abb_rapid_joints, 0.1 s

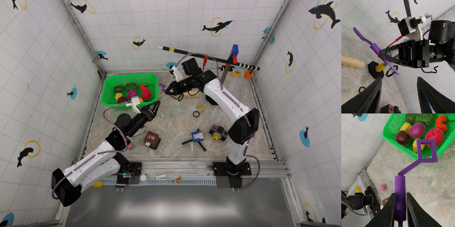R joints 35 105 107 -50 -36 14, 334 44 281, 12 78 -61, 60 -55 -58, 12. L joints -41 43 30 15 -1 -53, 244 96 308, 77 -64 3, -40 -44 80, 42. Camera -177 1 945, 50 4 -87, 1 -100 -4
T_ROB_R: MoveAbsJ [34.5,105.3,106.9,-50.1,-35.9,14.4], vmax, fine, tool0;
T_ROB_R: g_MoveTo 12.5;
T_ROB_L: MoveAbsJ [-41.4,43.1,29.9,14.7,-0.9,-53.5], vmax, fine, tool0;
T_ROB_L: g_MoveTo 41.9;

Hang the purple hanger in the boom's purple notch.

T_ROB_R: MoveAbsJ [28.7,100.9,109.5,-58.6,-43.3,18.6], vmax, fine, tool0;
T_ROB_R: g_MoveTo 0.0;
T_ROB_L: MoveAbsJ [-54.3,52.1,29.1,33.8,-19.4,-59.0], vmax, fine, tool0;
T_ROB_L: g_MoveTo 42.3;
